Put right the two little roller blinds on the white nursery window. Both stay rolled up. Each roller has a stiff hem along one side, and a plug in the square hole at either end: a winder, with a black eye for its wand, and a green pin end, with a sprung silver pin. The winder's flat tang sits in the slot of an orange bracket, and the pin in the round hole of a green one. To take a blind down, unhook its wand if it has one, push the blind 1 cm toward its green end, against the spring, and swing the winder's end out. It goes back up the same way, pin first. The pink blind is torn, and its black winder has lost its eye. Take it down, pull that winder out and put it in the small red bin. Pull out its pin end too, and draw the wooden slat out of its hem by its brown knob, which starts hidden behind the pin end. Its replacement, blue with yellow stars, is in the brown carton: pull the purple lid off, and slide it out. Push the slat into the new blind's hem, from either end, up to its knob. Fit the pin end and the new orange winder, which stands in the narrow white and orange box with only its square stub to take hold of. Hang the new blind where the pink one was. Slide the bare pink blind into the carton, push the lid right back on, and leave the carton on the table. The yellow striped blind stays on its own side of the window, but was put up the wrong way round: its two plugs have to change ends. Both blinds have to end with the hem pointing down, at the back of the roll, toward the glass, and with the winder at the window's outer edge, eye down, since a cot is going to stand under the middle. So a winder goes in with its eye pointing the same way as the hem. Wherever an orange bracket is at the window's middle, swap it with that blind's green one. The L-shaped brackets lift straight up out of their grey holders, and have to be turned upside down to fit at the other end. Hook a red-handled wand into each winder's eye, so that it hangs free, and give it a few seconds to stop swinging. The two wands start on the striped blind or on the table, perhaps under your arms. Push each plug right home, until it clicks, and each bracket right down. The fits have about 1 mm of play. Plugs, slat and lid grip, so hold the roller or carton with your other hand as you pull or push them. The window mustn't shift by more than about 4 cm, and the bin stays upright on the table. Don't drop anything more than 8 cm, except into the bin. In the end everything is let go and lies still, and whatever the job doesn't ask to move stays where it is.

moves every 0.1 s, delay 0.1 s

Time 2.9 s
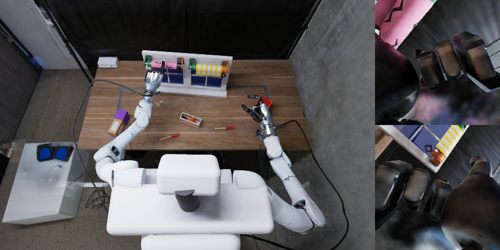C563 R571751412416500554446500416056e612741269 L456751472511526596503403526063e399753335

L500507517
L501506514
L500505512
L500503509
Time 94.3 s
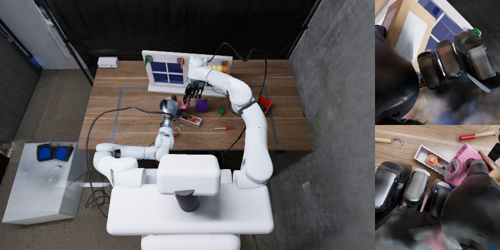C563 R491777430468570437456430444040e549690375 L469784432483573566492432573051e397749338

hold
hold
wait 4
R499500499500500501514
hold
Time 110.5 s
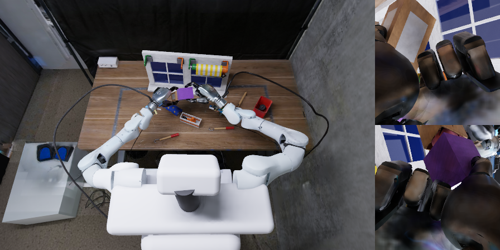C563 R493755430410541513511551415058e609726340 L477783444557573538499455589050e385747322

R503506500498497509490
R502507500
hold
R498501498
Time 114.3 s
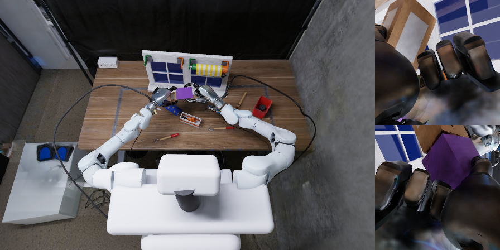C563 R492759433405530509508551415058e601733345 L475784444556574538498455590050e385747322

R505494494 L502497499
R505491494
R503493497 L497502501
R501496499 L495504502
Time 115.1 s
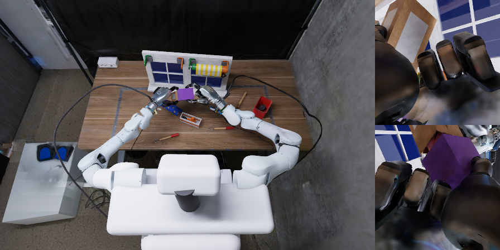C563 R494757430406532508509550414058e605730342 L477782444557573538499455589050e385747322

L499502500
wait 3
R493493497500500501490 L491501500499501499490
R486487492499499502490 L482500499499502498490
R485480488498498503490 L482498501499502498490
R490479489497499503490 L490498500499502498490
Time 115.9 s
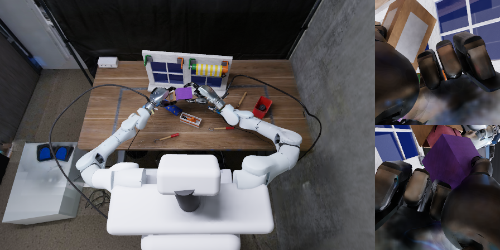C563 R491754428405530508509550414058e606729342 L473783443559573535500456590050e384745322

R498478491497500502490 L498498499499503497490
R503478490498501501490 L500497499498503497490
R511479491498502499490 L504498499498502497490
R514481490498502498490 L507499498498503496490
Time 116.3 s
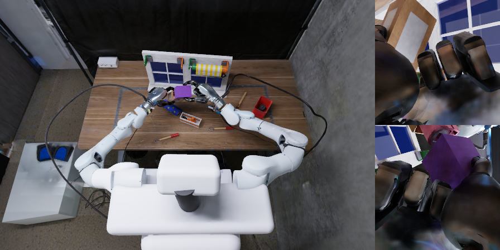C563 R491746425405529508507546411058e610726339 L471782443563571531502459591050e383744323

R516489493498502498490 L519501497498503496490
R516496495498502498490 L529502497498503496490
R508508500 L526501496498503497490
R498515504 L514500498
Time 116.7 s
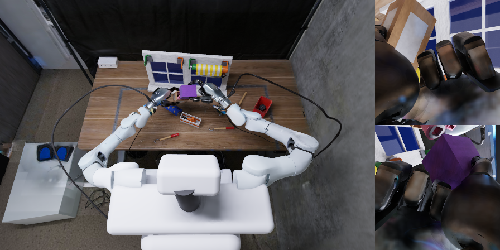C563 R498743424406532510505543410058e615721334 L479783441568569526503461592050e386746324

R496513502 L505499501
R499507500 L503499500
R499502499 L502499499
R498501498 L502500499
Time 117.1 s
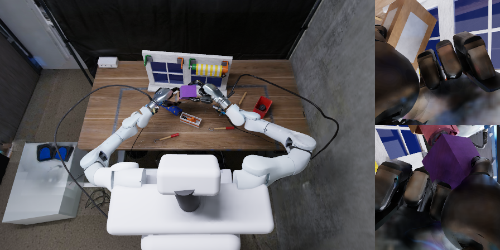C563 R497746425406533511505543410058e614722335 L481783442568569526503462592050e387747325

R498501498 L502500499
R499501498 L502500499
R499501498
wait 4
R498506502
R497512504
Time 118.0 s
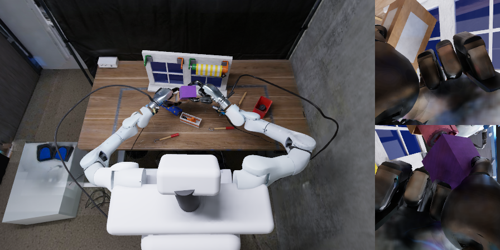C563 R497746425406532510505543410058e614722335 L481783441568569525504462592050e387747325

R498514505
R499512505
R499509504
R499506503
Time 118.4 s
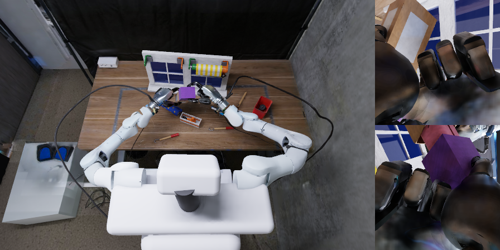C563 R496751426406532510505543410058e612725337 L481783441568569525504462592050e387747325

R499505503
R499506503
R499507503
R500508503
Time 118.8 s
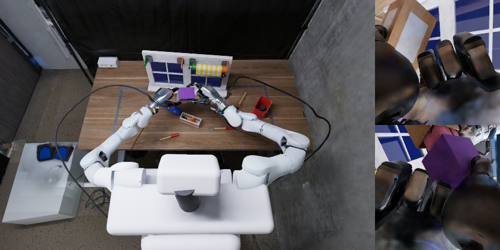C563 R495753427406532510505543410058e610726338 L481783441568569525504462592050e387747325

R500505503
R500503502
hold
hold
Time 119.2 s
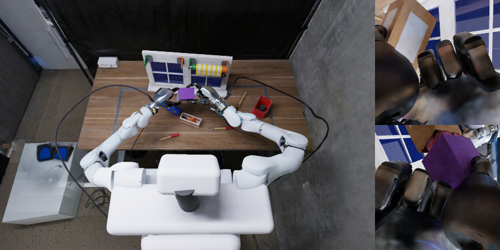C563 R495755428406532510505543410058e609727339 L481783441568569525504462592050e387747325

hold
R501501501
hold
R500503501
R499504501
R499505502
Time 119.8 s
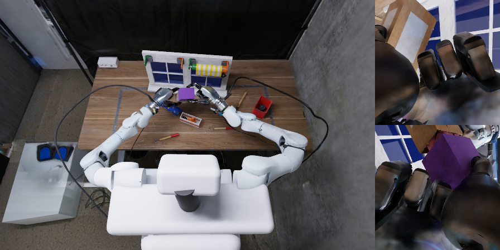C563 R495755428406532510505543410058e609727339 L481783441568569525504462592050e387747325

R499505503
R500504503
R500505503
R500506503
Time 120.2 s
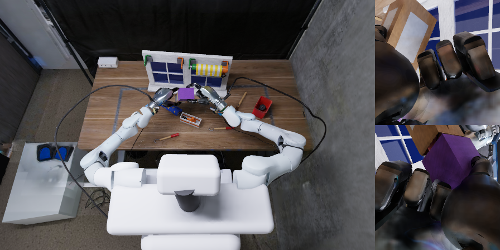C563 R494756429406532510505544410058e608728340 L481783441568569526503462592050e387747325

R500507502
R500509502 L501498499
R500510503 L502498499
R500511503 L502498499
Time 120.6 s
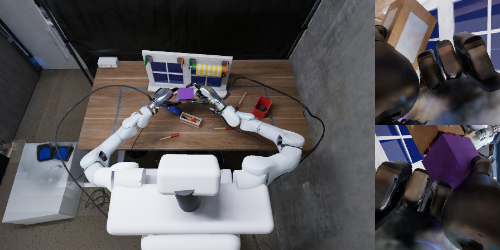C563 R494757430406531510505544410058e607729340 L481784442568569526503462593050e387747325

R501512503 L502497499
R501511502 L502497499
R502510502 L502497499
R502509502 L502498499
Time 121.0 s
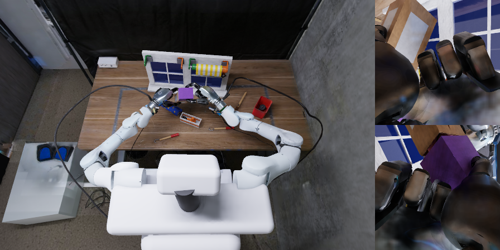C563 R493757430405531510505544410058e606730341 L481784442568569526503462593050e387747325

R502509502 L502498499
R503509502 L502497499
R503509502 L502497499
R502509502 L502498499
R502509502 L502498500
R503509502 L502498500
R503509502 L502498499
R502509502 L502498499
R502509502 L502498500
R503509502 L502498500
R504504500 L502498499
R505499497 L502498499
R506494496 L501498500
R505491496 L498500502
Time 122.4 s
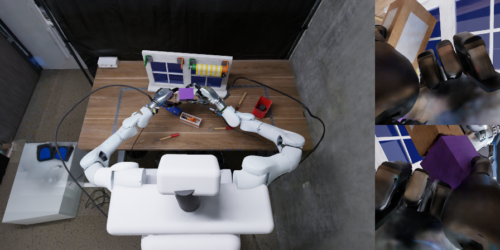C563 R494756429406531510505544410058e608729340 L482783441568568525504462592050e387747325

R503493498 L496502503
R501497500 L494504504
R501498501 L495505503
R501498502 L496504501
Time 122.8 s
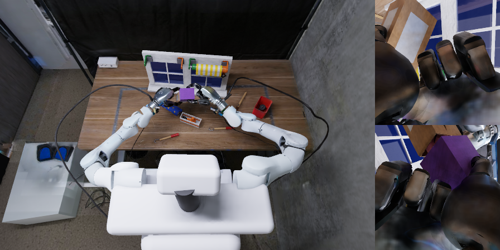C563 R495755428406532510505543410058e609727339 L482782441569568525504461592050e387747325

R501498502 L497503501
R501498502 L498502500
hold
hold
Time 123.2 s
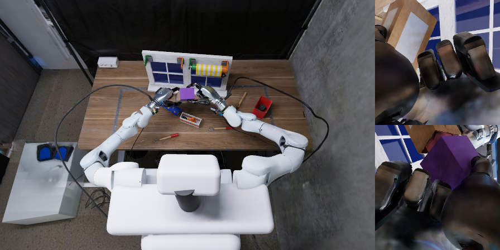C563 R495755428406532510505543410058e609727339 L481783441568568526504462592050e387747325

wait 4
R500500500500498504490
R500500500500496508490
R500503500500495509490
R501504501500496508490
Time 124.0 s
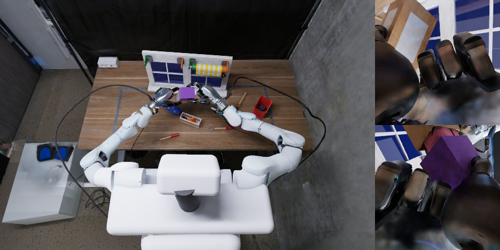C563 R495754428404525507506544410058e607729340 L481783441568569525504462592050e387747325

R501503501500498505490
R500503500
R500502499
R499501498
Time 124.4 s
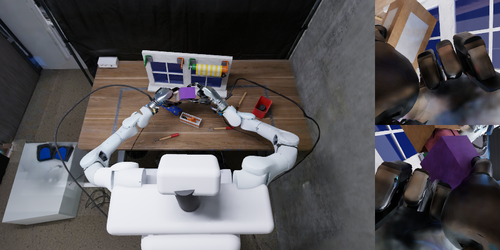C563 R496754429402520504505545411058e604733342 L481783441568569525504462592050e387747325

R498501498
R498500498
R499500498
hold
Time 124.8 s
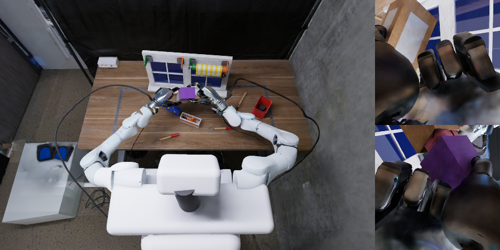C563 R495755429402520504505544411058e603733343 L481783441568569525504462592050e387747325

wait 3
R499501499
R499503499
R499504501
R499505502
R499505503
R499506502
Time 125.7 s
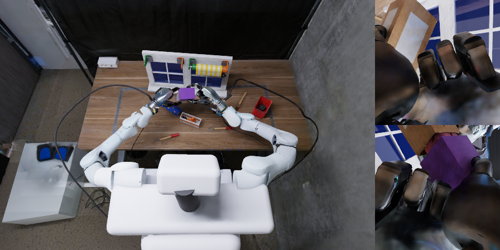C563 R495756429402519504505545411058e602734343 L481783441568569525504462592050e387747325

R499505503
R499505503
R499506503
R500507503
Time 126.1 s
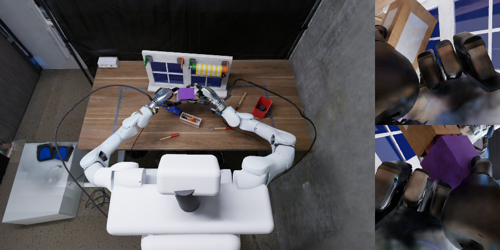C563 R494756429402519504505545411058e601735344 L481783441568569526504462592050e387747325

R500508503
R499509503 L502499499
R499511503 L502498499
R500512503 L503498499
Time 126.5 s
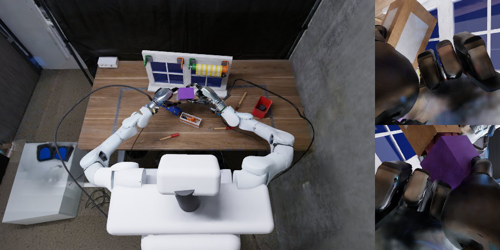C563 R494757430402518504505545411058e600735345 L481784442568569526503462593050e387747325

R500511503 L503498499
R501510502 L503498499
R501509502 L503497499
R501509502 L502498499
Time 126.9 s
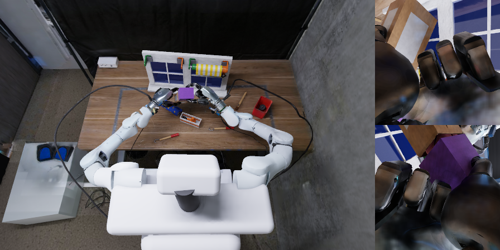C563 R494757430402518503505545411058e599736345 L481784442568569526503462593050e387747325

R501509501 L502498500
R501509501 L502498500
R501509501
R501510501
R501510501
R501510501
R501510501
R501510501
R501510501
R502505499
R504500496
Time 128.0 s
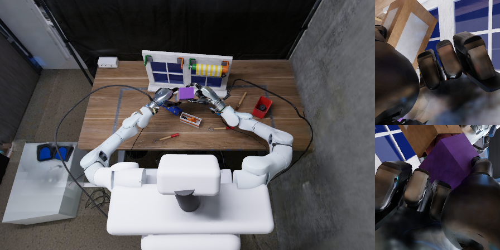C563 R494757430402517503505545411058e600736345 L481783441568569525504462592050e387747325

R504496496
R504492496 L497503501
R502495498 L495505502
R501497500 L494506503
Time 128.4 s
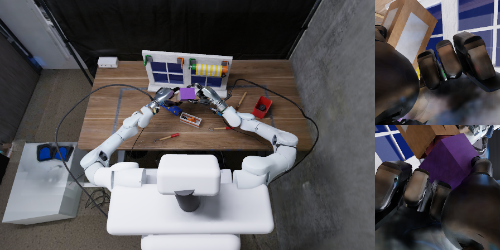C563 R495755428402519504505545411058e603733343 L483781441569568525505461592050e387747325

R500500501 L494506502
L496505501
L497503501
L498502501
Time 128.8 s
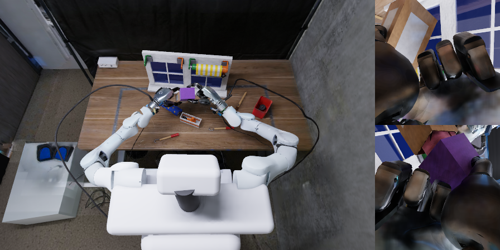C563 R495755428402519504505545411058e603733343 L482782441569568525504462592050e387747325

hold
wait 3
R501501500500498504490
R503502500499496507490
R503505500499496508490
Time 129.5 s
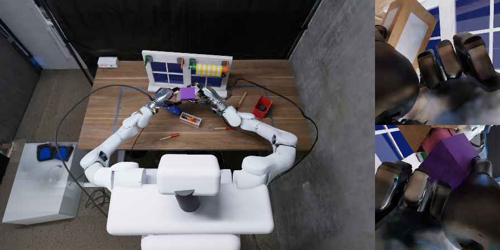C563 R495754428401516502506545411058e601734344 L482783441568568525504462592050e387747325

R504506501499496508490
R502504500500498505490
R502503501
hold
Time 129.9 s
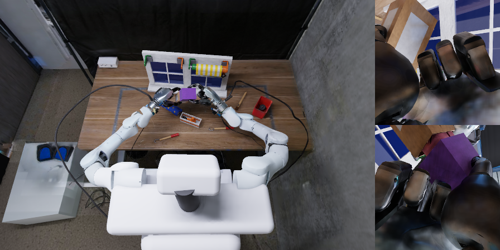C563 R497756428400508498506545411058e595739346 L482783441568568525504462592050e387747325

hold
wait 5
R499501501
R499502502
R499503502
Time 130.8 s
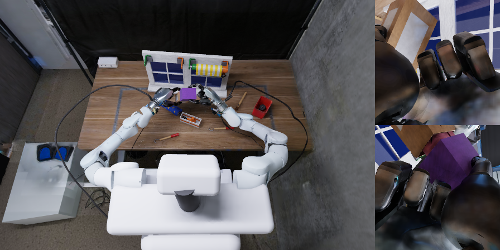C563 R496756429400507498505545411058e594740347 L482783441568568525504462592050e387747325

R499504502500500501490
R498504502
R499505502
R500504502
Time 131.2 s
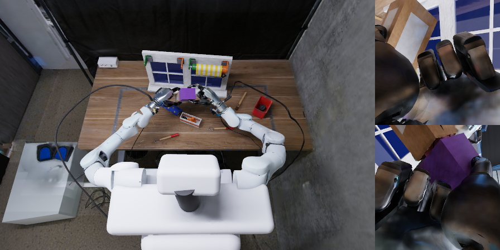C563 R496757429400506497505545411058e592741347 L482783441568568525504462592050e387747325

R499504502
R500503501
hold
hold
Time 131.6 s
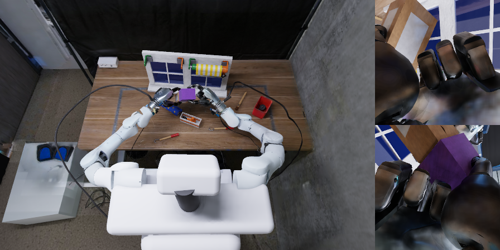C563 R495759430400506497505545411058e591742348 L482783441568569525504462592050e387747325

hold
R500500501
R499499501
R499499501
R498499502
R498499502
R498500502
R499501502
R499502502
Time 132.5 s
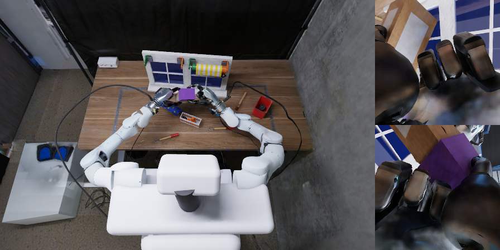C563 R495759430400506498505545411058e590742348 L482783441568569525504462592050e387747325

R499502502
R499503502
R498503501
R498504501
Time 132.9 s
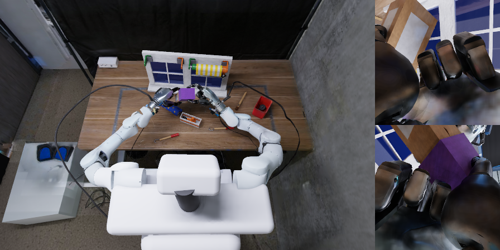C563 R495760431400506498505545411058e588743349 L482783441568569525504462592050e387747325

R499502501
hold
hold
hold
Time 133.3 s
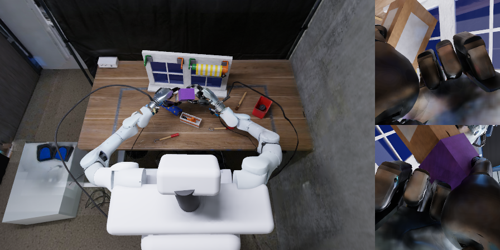C563 R494761431400506498505545411058e587743349 L481783441568569525504462592050e387747325

R498503501
R498506502
R498508503
R498510504
R498511504 L501499499
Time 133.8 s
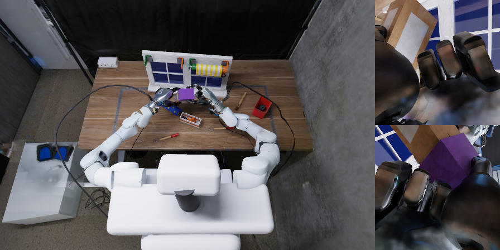C563 R494762432400505497505545411058e584744350 L481783442568569526503462592050e387747325

R498511504 L502499498
R498511504 L502499498
R498511504
R499508503
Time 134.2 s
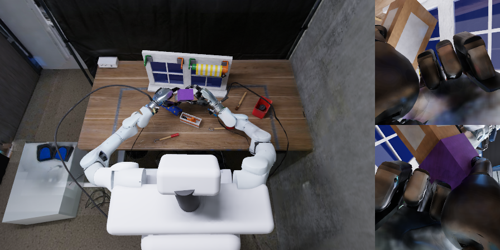C563 R493764433400505497505545411058e578746352 L481783442568569526503462592050e387747325

R500507502 L502498499
R500506502 L503498499
R500506502 L503498499
R500506502499500498514 L503498499
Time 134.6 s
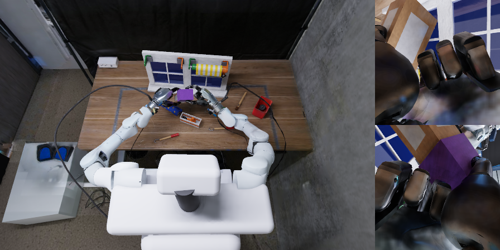C563 R492765433400505497505546411058e576747352 L481784442568569526503462593050e387747325

R500506502499500498506 L503498499
R500506502 L502498499
R500503501 L496502502
L495504503
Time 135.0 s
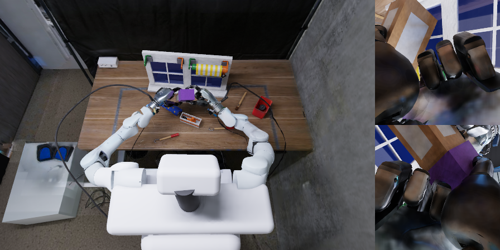C563 R492766434400506497506545411061e576747352 L483782441569568525505462592050e387747325

L495504503
L496503501
R498502500500500500523 L497502501
R496504500500500500523
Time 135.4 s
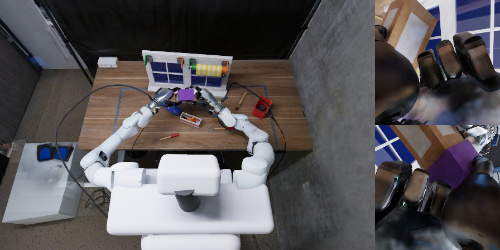C563 R492767434400506497506545411061e576747352 L482783441568568525504462592050e387747325

R497502499500500500511
hold
hold
hold
